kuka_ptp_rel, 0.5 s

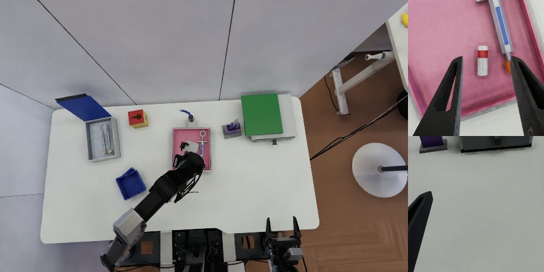R joints 1 -1 0 1 -2 5, 120 -335 110, 100 -3 -3, -3 -100 -7, 97. L joints -47 131 -127 52 16 -21, 382 -9 117, 53 -21 -82, -36 -93 0, 39. Camera 286 -58 960, 20 0 -98, -5 -100 -1

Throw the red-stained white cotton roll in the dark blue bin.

L: PTP_REL {A1 0.50, A2 -2.25, A3 14.75, A4 -12.05, A5 -0.34, A6 0.34}
L: GRIP(24.0)
